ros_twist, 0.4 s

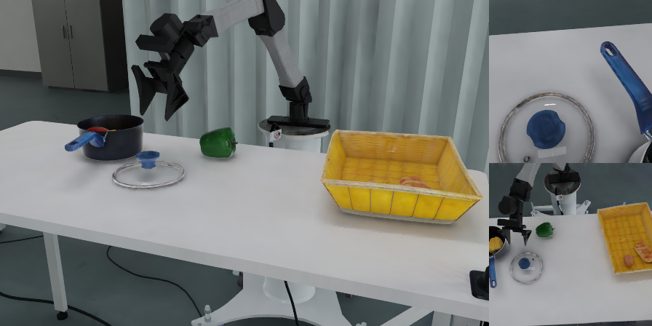R 505 -262 134, 76 -20 -62, -22 -98 4, 74. Camera 1599 301 441, -90 -27 -34, -29 96 0

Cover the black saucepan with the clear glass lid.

twist: {linear: {x: 0.012, y: 0.055, z: -0.024}, angular: {x: 0.02, y: -0.02, z: -0.12}}
gripper: {position: 0.074}
